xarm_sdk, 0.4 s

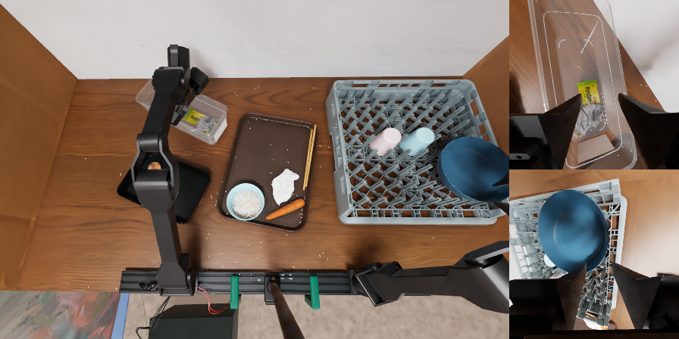R 210 -548 214, 29 -6 -96, -96 -1 -29, 40. L 562 282 120, 42 19 -89, 77 -59 24, 55. Camera 63 38 798, 35 2 -94, 0 -100 -2
right.set_servo_cartesian([210.0, -548.3, 213.7, -163.1, -3.3, -90.6])
right.set_gripper_position(392)
left.set_servo_cartesian([562.3, 282.1, 119.7, 164.6, -23.1, 58.8])
left.set_gripper_position(546)

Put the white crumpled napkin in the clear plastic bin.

right.set_gripper_position(397)
left.set_servo_cartesian([530.2, 267.2, 175.3, 166.1, -21.7, 44.9])
left.set_gripper_position(770)
